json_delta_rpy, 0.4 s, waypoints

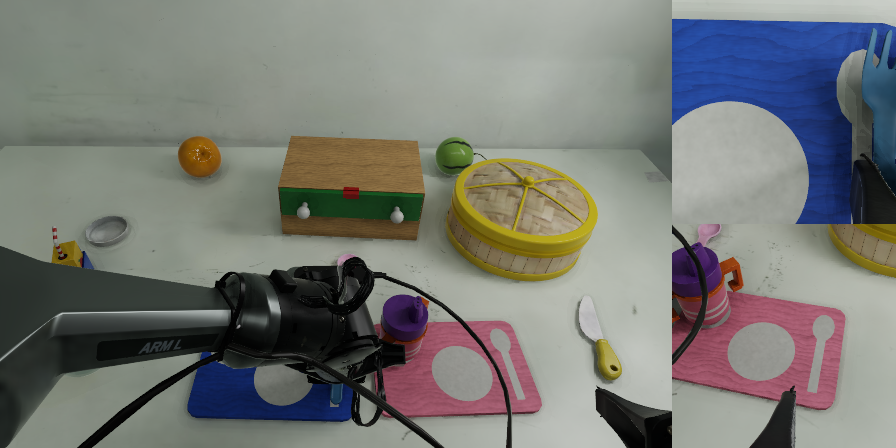R 186 -250 170, 79 21 -57, 25 -97 -1, 75. L 291 10 35, 36 -3 -93, -3 -100 2, 12. Camera 12 19 520, 74 -1 -67, -1 -100 1

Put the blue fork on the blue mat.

{"right": {"position": {"x": 0.2, "y": 0.7, "z": 0.3}, "rotation": {"roll": 0.1, "pitch": 0.1, "yaw": 0.1}, "grip": 0.76}, "left": {"position": {"x": 0.3, "y": 5.4, "z": -17.7}, "rotation": {"roll": 1.4, "pitch": 0.8, "yaw": 0.0}, "grip": 0.00}}
